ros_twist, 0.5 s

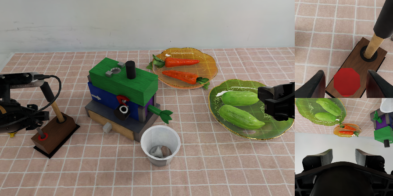R 276 -204 272, 84 13 -53, -16 99 0, 51. L 344 315 135, 65 5 -76, 7 -100 0, 39. Camera 13 19 529, 70 1 -71, -1 -100 -3

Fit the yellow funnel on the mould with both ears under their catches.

right_twist: {linear: {x: 0.000, y: 0.000, z: 0.000}, angular: {x: 0.00, y: 0.00, z: 0.00}}
right_gripper: {position: 0.052}
left_twist: {linear: {x: -0.046, y: -0.003, z: 0.073}, angular: {x: 0.00, y: 0.01, z: 0.01}}
left_gripper: {position: 0.076}
